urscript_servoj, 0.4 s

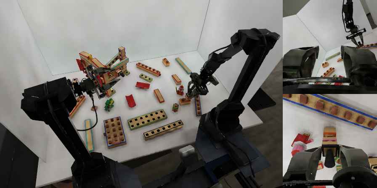R joints -21 6 51 28 36 57, 253 -314 81, 6 25 -96, -98 19 -1, 31. L joints 5 6 41 -92 90 -10, 317 100 332, 11 -99 2, -83 -11 -55, 43. Camera -220 190 828, 60 -24 -76, -38 -92 -1
servoj([-0.3621, 0.1049, 0.8985, 0.4903, 0.6316, 0.9896]) # right
rq_move(140) # right
servoj([0.0790, 0.0982, 0.7221, -1.6140, 1.5744, -0.1742]) # left
rq_move(92) # left

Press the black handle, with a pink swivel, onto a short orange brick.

servoj([-0.3635, 0.1132, 0.9022, 0.5006, 0.6167, 0.9788]) # right
rq_move(255) # right
